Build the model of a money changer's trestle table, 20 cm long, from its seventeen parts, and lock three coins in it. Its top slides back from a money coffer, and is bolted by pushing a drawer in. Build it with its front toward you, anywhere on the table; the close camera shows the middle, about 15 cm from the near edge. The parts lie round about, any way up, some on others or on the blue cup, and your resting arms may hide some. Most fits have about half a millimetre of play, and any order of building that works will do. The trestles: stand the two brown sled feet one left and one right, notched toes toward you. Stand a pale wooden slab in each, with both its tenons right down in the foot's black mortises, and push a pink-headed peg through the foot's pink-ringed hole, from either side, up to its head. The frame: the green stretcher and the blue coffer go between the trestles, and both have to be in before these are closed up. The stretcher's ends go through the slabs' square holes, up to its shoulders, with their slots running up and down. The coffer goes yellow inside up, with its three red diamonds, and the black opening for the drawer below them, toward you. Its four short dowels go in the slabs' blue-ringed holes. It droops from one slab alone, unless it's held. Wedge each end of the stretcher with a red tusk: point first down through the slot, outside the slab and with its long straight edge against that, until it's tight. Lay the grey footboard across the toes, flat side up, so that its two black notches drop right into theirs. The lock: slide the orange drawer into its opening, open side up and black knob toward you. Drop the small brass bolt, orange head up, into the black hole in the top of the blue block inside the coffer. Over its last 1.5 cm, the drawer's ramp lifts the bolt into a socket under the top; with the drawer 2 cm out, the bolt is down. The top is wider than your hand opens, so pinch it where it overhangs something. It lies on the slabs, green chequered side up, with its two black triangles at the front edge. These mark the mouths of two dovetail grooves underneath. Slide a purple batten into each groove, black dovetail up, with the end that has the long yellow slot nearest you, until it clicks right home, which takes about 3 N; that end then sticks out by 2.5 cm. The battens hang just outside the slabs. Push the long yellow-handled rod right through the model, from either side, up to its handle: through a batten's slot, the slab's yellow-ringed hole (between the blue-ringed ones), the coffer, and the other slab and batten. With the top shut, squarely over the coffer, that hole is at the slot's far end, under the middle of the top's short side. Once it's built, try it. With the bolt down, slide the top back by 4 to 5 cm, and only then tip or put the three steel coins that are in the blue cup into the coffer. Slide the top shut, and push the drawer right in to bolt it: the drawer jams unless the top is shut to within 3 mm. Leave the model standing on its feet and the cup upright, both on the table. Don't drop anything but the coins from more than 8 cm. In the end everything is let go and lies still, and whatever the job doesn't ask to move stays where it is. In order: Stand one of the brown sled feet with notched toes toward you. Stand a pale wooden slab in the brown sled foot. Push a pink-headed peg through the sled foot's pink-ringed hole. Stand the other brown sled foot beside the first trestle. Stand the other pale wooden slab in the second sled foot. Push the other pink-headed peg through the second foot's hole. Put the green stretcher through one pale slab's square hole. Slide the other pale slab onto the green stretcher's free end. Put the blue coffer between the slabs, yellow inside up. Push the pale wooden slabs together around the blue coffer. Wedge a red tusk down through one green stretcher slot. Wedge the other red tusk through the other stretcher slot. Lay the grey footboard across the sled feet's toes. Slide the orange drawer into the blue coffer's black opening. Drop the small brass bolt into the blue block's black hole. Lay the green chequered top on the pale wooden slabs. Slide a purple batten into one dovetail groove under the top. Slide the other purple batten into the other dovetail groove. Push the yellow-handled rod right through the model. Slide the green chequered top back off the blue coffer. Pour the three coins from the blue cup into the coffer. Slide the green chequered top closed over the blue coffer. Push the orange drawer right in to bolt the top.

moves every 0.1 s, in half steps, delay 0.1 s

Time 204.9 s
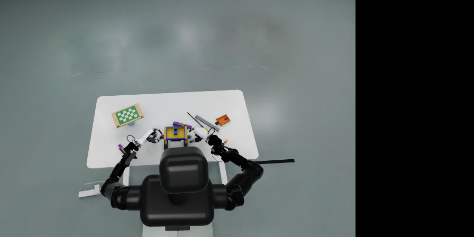C562 R529814381415553497497502600068e605754309 L478802380600501500500501600023e415771291

L479496513507506522500
L487504517510510529505
L489510521512510531505
L489518523512510533505
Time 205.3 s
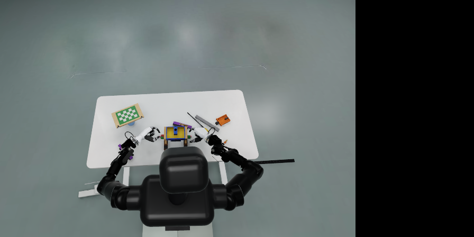C562 R529814381415553497497502600068e605754309 L475804382598520495506495600025e412767294

L489524523510510533500
L488530525510510531500
L488536525512508531500
L495520518507504518500
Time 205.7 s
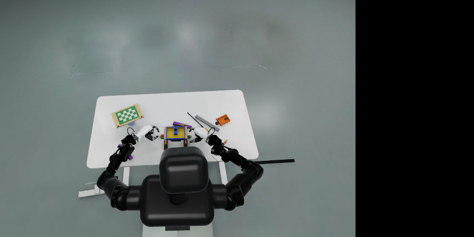C562 R529814381415553497497502600068e605754309 L473812386589544491515490598026e412765300

L499516514505504512500
L497526512505506514500
L497526512505504514500
L499518512505504512500
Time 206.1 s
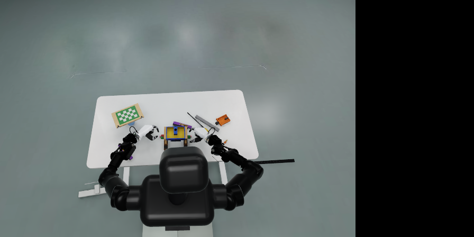C562 R529814381415553497497502600068e605754309 L472817388584553490519489598026e413764303

L502510506504502506500
L500508506502502504500
L500512504502502506500
L500510506502502506500
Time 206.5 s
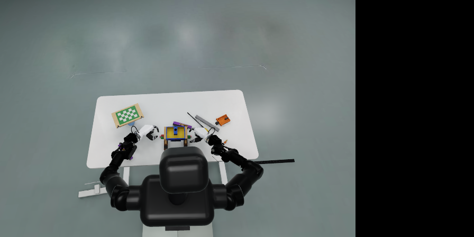C562 R529814381415553497497502600068e605754309 L471820389581557489521488597026e415764305

L502508506502502506500
L500508506502502506500
L500508504502502504500
L500506504
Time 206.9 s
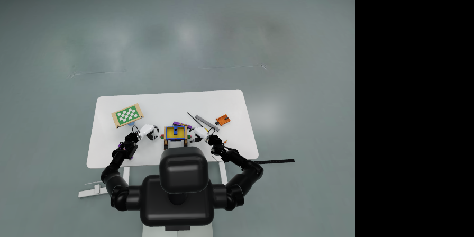C562 R529814381415553497497502600068e605754309 L471822389579561489523488597026e415764306

hold
hold
hold
hold
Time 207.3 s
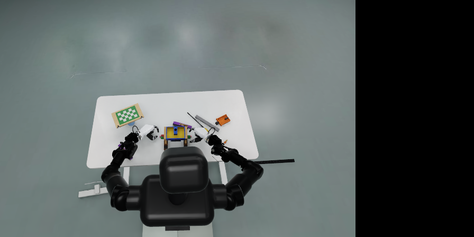C562 R529814381415553497497502600068e605754309 L471823390579561489523488597026e416764306

L506498500
L512498501
L516498501
L516500499
L514500499502500500500
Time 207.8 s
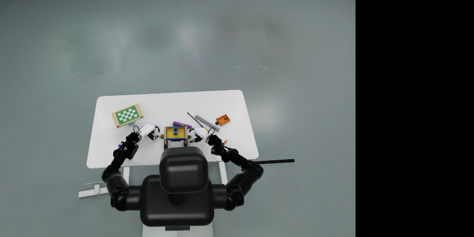C562 R529814381415553497497502600068e605754309 L474823390579561489523488597026e417764306

L508498500
L508500498
L510502499
L510502499
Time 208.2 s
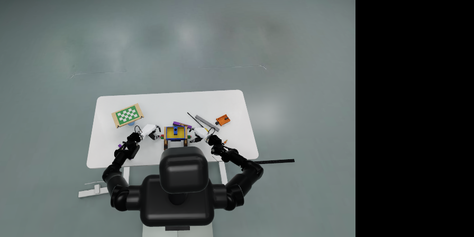C562 R529814381415553497497502600068e605754309 L475822390579561490523487596026e417765307

L506500498
L506500498
L506500498
L504500498
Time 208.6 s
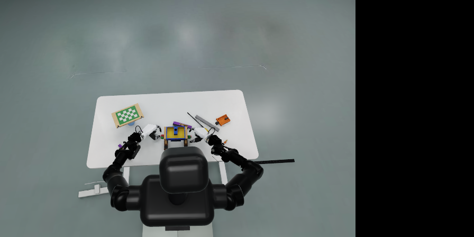C562 R529814381415553497497502600068e605754309 L476822390579561490523487597026e418765307

L504500498
L504500498
L504500498
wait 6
R517496491502498492496 L488500499
R533494484505496484500 L476500499
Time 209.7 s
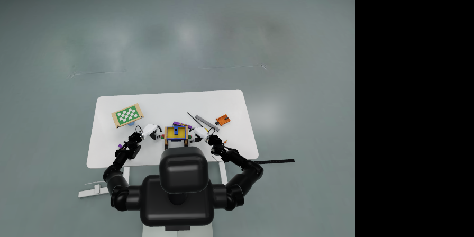C562 R530813381416554497497502600068e607752308 L476822390579561489523487596026e418765307

R552490477505494476493 L476502501
R562488472506492470494 L484502501
R543490483503494480500 L492500502
R543492483503494478492 L494500502
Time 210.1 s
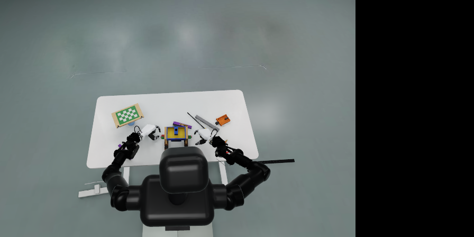C562 R540812376426568495493499600064e612746306 L474822390578561489524487596026e417764306

R556492475506492470492 L494500502
R543492483505494480500 L494500502
R543496481503494480492 L494500502
R556498473506492472492 L494500502
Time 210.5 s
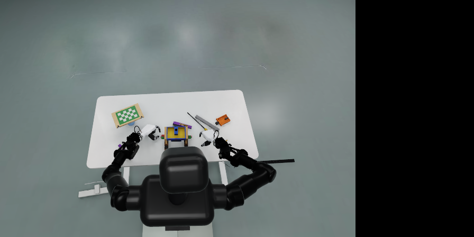C562 R549811372439579494487498599052e616741303 L474822390578561489524487596026e417764306

R543496483503496480500 L494500502
R543500481503494480492 L496500502
R556502473506492472492
R543502481503496480500
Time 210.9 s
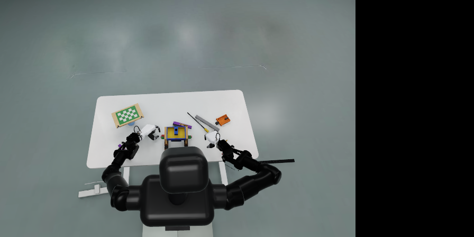C562 R559811367455589494481497598040e619736300 L474822390579561489523487596026e417764306

R541504481503494480493
R556510473506492470493
R541508479503496480500
R542510477501496480500
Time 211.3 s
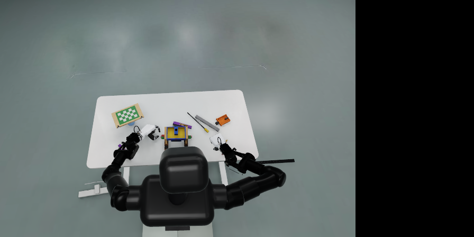C562 R568812363469595495477497597034e621732296 L473822390579561489523487596026e417764306

R552512473504492474500
R542512477503494480500
R535512480503496484500
R535512482503496482500
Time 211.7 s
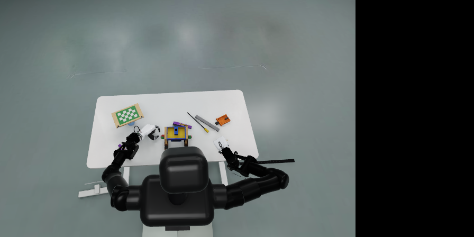C562 R576814359484599497472498596034e622730294 L473822390579561490523487596026e417764306

R533512482501496484500
R527508486501496488500
R519506489501498490500e503506484
R515506491500500492500e503510486
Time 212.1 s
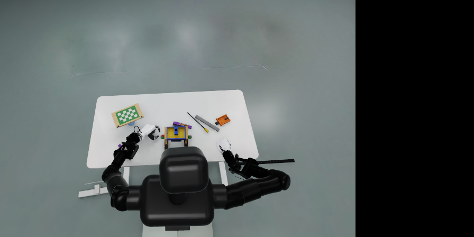C562 R582816357494600498470500595033e623729292 L473822390579561490523487596026e417764306

R511506491500498494500
R510504493
R510504493500498496500
R512506493500500494500
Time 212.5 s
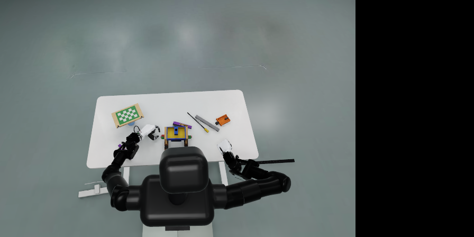C562 R584817355497600499468500595033e623730290 L473822390579561490523487596026e417764306

R512504495502500494500
R508504495500498494500
R504502494
hold
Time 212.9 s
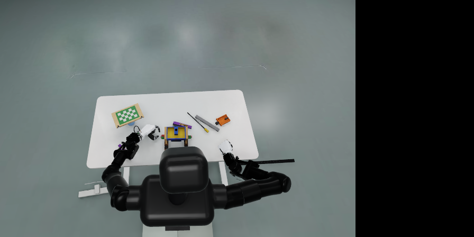C562 R586818354501600499468501595033e623730290 L473822390579561490523487596026e417764306

hold
hold
R500504500
R500508500
R500514500
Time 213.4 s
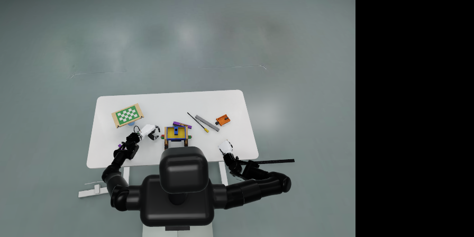C562 R586818354501600499468501595033e623730290 L473822390579561490523487596026e417764306

R500518500
R500514500
R500512500
R500514500502502500500
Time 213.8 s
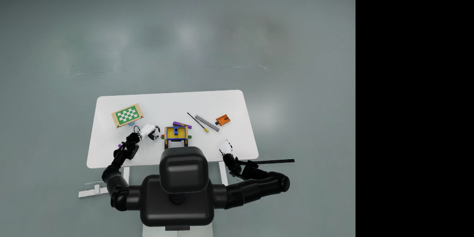C562 R586821354501600499468501595033e623732291 L473822390579561490523487596026e417764306

R500514500
R498512500
R498510500e498516492
R500508500500500502469e501514490
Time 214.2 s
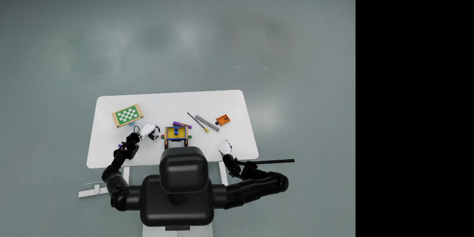C562 R586823355501600500468500595033e622734291 L473822390579561490523487596026e417764306

R500506496498500502469
R500502500500500500495
hold
hold
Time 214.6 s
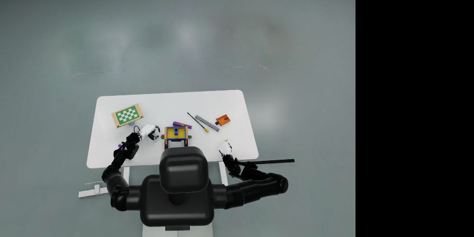C562 R586823355501600500468500595006e623734290 L473822390579561490523487596026e417764306

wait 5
R500488500
R498474500498502502499
R485464509497502512499
R475462518499502522499
R466464524498504530499
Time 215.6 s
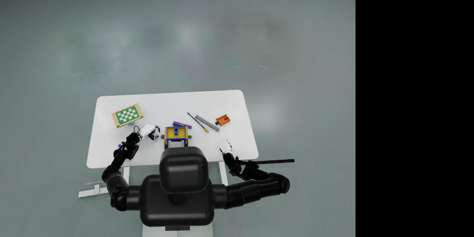C562 R583818355492600497470500595006e623732289 L473822390579561490523487596026e417764306

R462470526496506534499
R462472528496506536499
R462472530496506536499
R462472530496506536499
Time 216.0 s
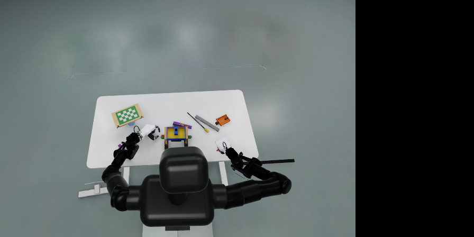C562 R574813360466594493475498597006e623731289 L473822390579561490523487596026e417764306

R460474528496506536498
R458474527496506536498
R458474527496506536498
R458474527496506536498
